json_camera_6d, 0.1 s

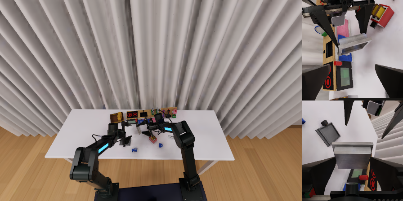R -88 230 988, -91 24 33, -32 -92 -24, 64. L -156 234 950, 53 -2 85, -1 100 3, 81. Camera 1016, 0 -68 -73
{"right": {"position": [-0.088, 0.230, 0.988], "rotation": [-0.244, 0.325, -0.914, -0.324, -0.915, -0.238], "gripper": 0.064}, "left": {"position": [-0.156, 0.234, 0.950], "rotation": [0.848, 0.027, -0.530, -0.013, 0.999, 0.031], "gripper": 0.081}}

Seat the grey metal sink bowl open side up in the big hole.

{"right": {"position": [-0.101, 0.231, 0.982], "rotation": [-0.235, 0.235, -0.943, -0.223, -0.957, -0.183], "gripper": 0.050}, "left": {"position": [-0.156, 0.234, 0.950], "rotation": [0.847, 0.028, -0.530, -0.014, 0.999, 0.031], "gripper": 0.082}}
